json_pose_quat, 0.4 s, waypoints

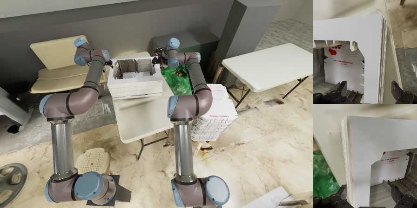R 911 -5 237, 32 38 -87, -13 92 36, 88. L 867 429 237, 22 -33 -92, -12 92 -36, 88. Camera -74 -39 958, 62 4 -79, 3 -100 -2
{"right": {"position": [0.911, -0.005, 0.237], "rotation": [0.172, -0.032, 0.966, 0.191], "gripper": 0.088}, "left": {"position": [0.867, 0.429, 0.237], "rotation": [0.097, -0.081, 0.976, -0.177], "gripper": 0.088}}

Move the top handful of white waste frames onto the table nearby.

{"right": {"position": [0.936, -0.001, 0.178], "rotation": [0.177, -0.029, 0.965, 0.191]}, "left": {"position": [0.880, 0.422, 0.173], "rotation": [0.095, -0.082, 0.976, -0.177], "gripper": 0.077}}
